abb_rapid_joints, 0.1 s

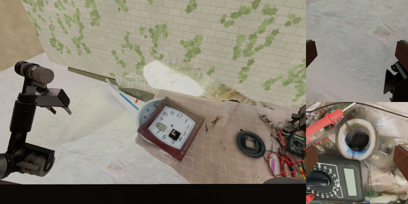R joints 129 -36 -102 -59 49 101 -76, 510 -797 67, 0 0 -100, 84 -54 0, 68. L joints -114 -86 106 -108 -12 130 -19, 554 471 152, -1 2 -100, -3 -100 -2, 74. Torso joints 474. Base. Camera 135 -6 807, 60 -1 -80, 0 -100 1
T_ROB_R: MoveAbsJ [129.2,-36.1,-101.6,-58.6,48.8,100.8,-76.1], vmax, fine, tool0;
T_ROB_R: g_MoveTo 68.4;
T_ROB_L: MoveAbsJ [-113.6,-85.9,105.9,-108.3,-11.8,130.2,-19.0], vmax, fine, tool0;
T_ROB_L: g_MoveTo 74.0;
Set_torso [474.0];
Set_base [0.0,0.0,0.0];

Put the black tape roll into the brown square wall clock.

T_ROB_R: MoveAbsJ [128.9,-36.5,-101.5,-57.9,48.4,99.8,-74.2], vmax, fine, tool0;
T_ROB_R: g_MoveTo 68.7;
